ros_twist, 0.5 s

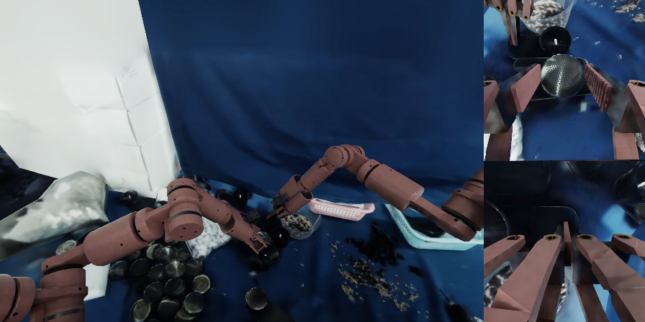R 580 -109 37, 17 42 -89, 92 26 30, 0. L 455 -62 92, 24 -52 -82, -92 -40 -1, 53. Base. Camera 54 -1 672, 80 -1 -60, -2 -100 -1

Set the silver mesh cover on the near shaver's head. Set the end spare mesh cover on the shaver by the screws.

right_twist: {linear: {x: 0.001, y: 0.003, z: 0.000}, angular: {x: 0.00, y: 0.00, z: 0.00}}
right_gripper: {position: 0.000}
left_twist: {linear: {x: 0.015, y: -0.063, z: -0.012}, angular: {x: 0.01, y: 0.01, z: 0.00}}
left_gripper: {position: 0.048}
cmd_vel: {linear: {x: 0.000, y: 0.000}, angular: {z: 0.000}}
